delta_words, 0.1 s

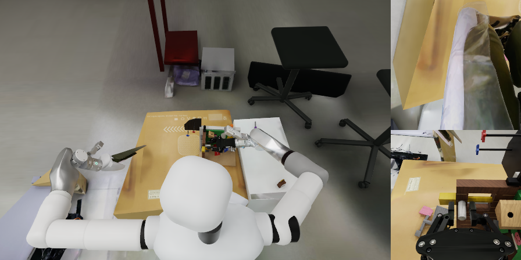R 60 1079 642, -97 26 5, 5 0 100, 23. L -406 1137 527, 47 86 21, 83 -51 23, 70. Camera 1250, -1 83 56, 100 1 0

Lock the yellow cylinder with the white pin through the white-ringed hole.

R right 3 tipaway 0 open 3 L right 0 tipaway 0
